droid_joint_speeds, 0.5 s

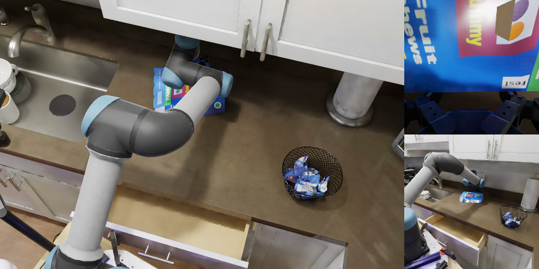R joints -170 -38 67 -137 -83 161, 808 310 37, 29 17 -94, -51 86 0, 85. Camera -84 -296 1371, 43 27 -86, 53 -85 0

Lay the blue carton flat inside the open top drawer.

[-0.02, -0.10, 0.20, -0.09, 0.01, -0.02, 0.00]
